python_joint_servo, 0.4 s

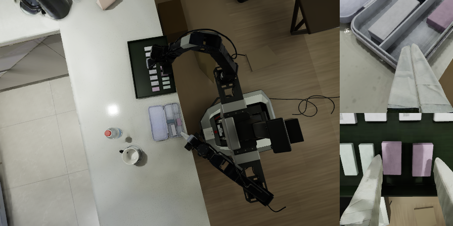R joints -22 117 -61 18 5 -17, 345 -454 50, 25 -1 -97, -8 -100 -1, 48. L joints -51 147 -41 -82 0 3, 315 -57 21, 56 -72 -41, -79 -62 0, 0. Camera 389 -92 1234, -2 -9 -100, -97 23 0
right.servo_j([-0.388, 2.044, -1.072, 0.312, 0.088, -0.298])
right.gripper.move(0.048)
left.servo_j([-0.896, 2.557, -0.723, -1.440, 0.002, 0.056])
left.gripper.move(0.000)

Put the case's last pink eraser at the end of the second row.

right.servo_j([-0.190, 1.968, -0.982, 0.312, 0.026, -0.121])
right.gripper.move(0.050)
left.servo_j([-0.893, 2.561, -0.716, -1.421, -0.008, 0.059])
